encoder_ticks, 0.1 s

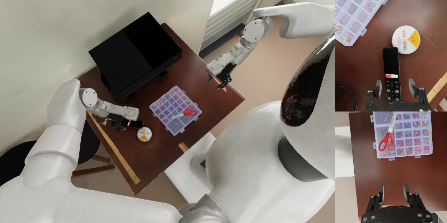R joints 112 83 -125 -130 35 36 53, 270 -184 162, 0 39 -92, 100 -1 0, 41. L joints -96 36 130 -71 -25 -29 -64, 407 222 74, -26 -21 -94, -66 75 2, 56. Camera 142 185 800, 23 -19 -95, -63 -78 0
3321,2989,623,573,2447,2460,2654,41,953,2453,3525,1238,1758,1719,1319,56

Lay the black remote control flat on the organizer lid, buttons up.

3321,2989,623,573,2447,2460,2654,42,960,2448,3523,1251,1756,1710,1319,57
